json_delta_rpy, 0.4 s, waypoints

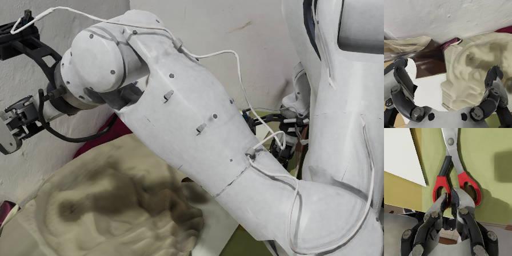R 137 -106 12, 25 13 -96, 20 -98 -8, 6. L 456 350 327, 77 -21 -61, -26 -96 -1, 120. Camera 29 880 670, 27 -83 -49, -95 -31 0

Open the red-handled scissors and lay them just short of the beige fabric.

{"right": {"position": {"x": -0.1, "y": 0.3, "z": 4.9}, "grip": 0.00}}
